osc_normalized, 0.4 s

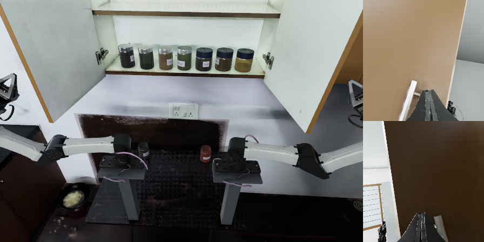R -28 -548 858, 41 62 67, 91 -36 -23, 0. L -25 558 854, 34 -63 70, -94 -21 27, 0. Camera -650 -41 1141, 81 4 -58, 5 -100 0

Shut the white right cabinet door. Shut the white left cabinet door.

[0.450, 0.166, -0.001, -0.149, -0.017, 0.296, 1.00, 0.442, -0.174, -0.010, 0.144, -0.003, -0.279, 1.00]
